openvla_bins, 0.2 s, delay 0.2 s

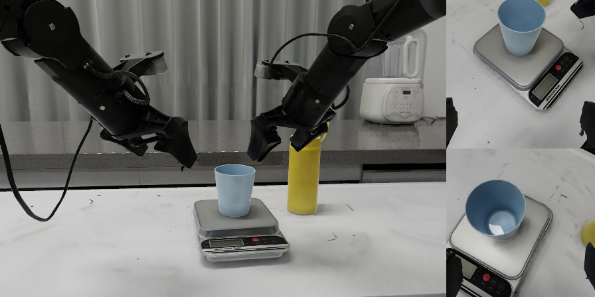R 91 -1 591, -37 68 63, 77 -15 62, 99. L -88 8 504, 46 59 67, 76 14 -64, 98. Camera 291, 0 -98 -21

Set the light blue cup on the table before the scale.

122 131 129 126 126 127 255 128 128 128 128 128 128 255
